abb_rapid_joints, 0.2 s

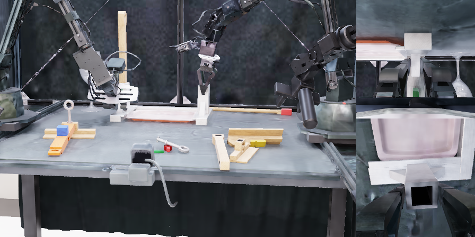R joints -35 12 11 7 55 -35, 233 -95 100, 3 21 -98, 100 -4 2, 36. L joints 3 22 41 -101 -62 31, 203 165 38, 87 -3 -50, 3 100 0, 16. Camera -1398 -212 321, 97 12 -19, 12 -99 1
T_ROB_R: MoveAbsJ [-34.7,12.0,11.1,6.7,55.1,-35.3], vmax, fine, tool0;
T_ROB_R: g_MoveTo 35.9;
T_ROB_L: MoveAbsJ [3.1,22.2,41.3,-101.1,-62.4,31.0], vmax, fine, tool0;
T_ROB_L: g_MoveTo 16.0;

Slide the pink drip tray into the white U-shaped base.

T_ROB_R: MoveAbsJ [-32.7,10.6,13.0,7.2,55.1,-33.3], vmax, fine, tool0;
T_ROB_R: g_MoveTo 0.0;
T_ROB_L: MoveAbsJ [0.2,21.7,42.3,-101.9,-62.5,30.8], vmax, fine, tool0;
T_ROB_L: g_MoveTo 0.0;
